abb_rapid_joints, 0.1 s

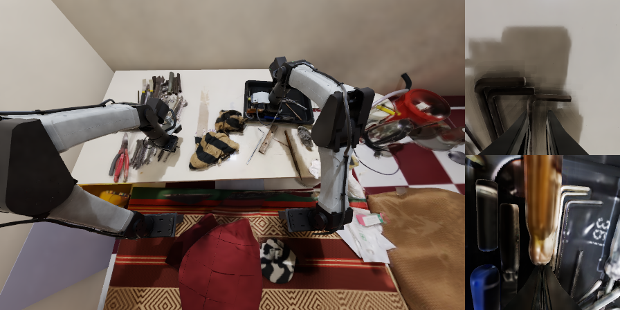R joints 12 143 126 -62 -5 -79, 513 -193 27, 17 13 -98, 99 2 17, 5. L joints -10 106 65 -49 -1 8, 311 268 13, -1 1 -100, -31 -95 -1, 19. Camera 55 4 562, 37 -3 -93, -3 -100 1
T_ROB_R: MoveAbsJ [12.3,142.7,125.7,-62.0,-5.1,-79.0], vmax, fine, tool0;
T_ROB_R: g_MoveTo 4.9;
T_ROB_L: MoveAbsJ [-10.0,106.4,65.1,-49.5,-0.7,8.2], vmax, fine, tool0;
T_ROB_L: g_MoveTo 18.8;

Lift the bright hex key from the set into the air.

T_ROB_R: MoveAbsJ [9.6,141.8,125.2,-61.6,-13.7,-80.1], vmax, fine, tool0;
T_ROB_R: g_MoveTo 0.0;
T_ROB_L: MoveAbsJ [-10.0,106.4,64.6,-49.3,0.1,8.3], vmax, fine, tool0;
T_ROB_L: g_MoveTo 18.9;
